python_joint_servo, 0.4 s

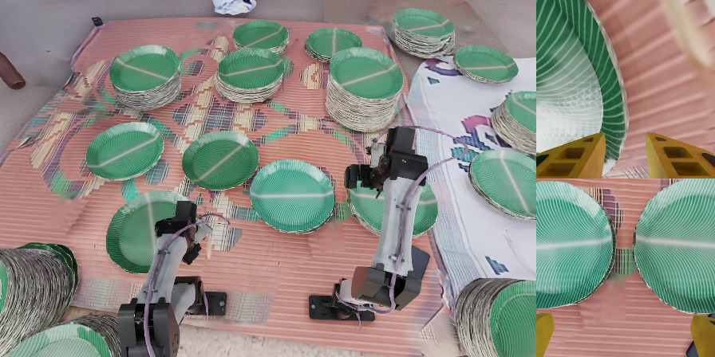R joints -14 79 97 -82 -7 -10, 285 -279 299, 46 1 -89, -3 -100 -2, 94. L joints 3 53 33 -61 -13 38, 144 274 70, 13 23 -97, -53 -80 -26, 27. Camera -185 -5 982, 57 2 -82, 3 -100 0
right.servo_j([-0.236, 1.374, 1.699, -1.431, -0.116, -0.177])
right.gripper.move(0.094)
left.servo_j([0.057, 0.926, 0.576, -1.072, -0.219, 0.655])
left.gripper.move(0.027)

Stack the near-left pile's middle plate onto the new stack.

left.servo_j([0.079, 0.968, 0.510, -0.956, -0.216, 0.681])
left.gripper.move(0.028)
